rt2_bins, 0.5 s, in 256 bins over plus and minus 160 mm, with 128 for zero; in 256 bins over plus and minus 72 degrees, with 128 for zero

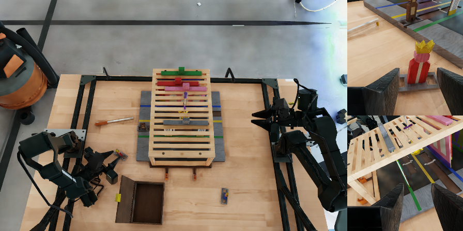R 72 -291 214, 18 91 -37, 90 -30 -30, 30. L -40 272 40, 68 -62 -39, -65 -76 8, 39. Camera -297 12 1047, 41 1 -91, 2 -100 0

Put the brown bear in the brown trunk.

0 128 128 128 128 128 128 159 126 129 139 131 130 126 128
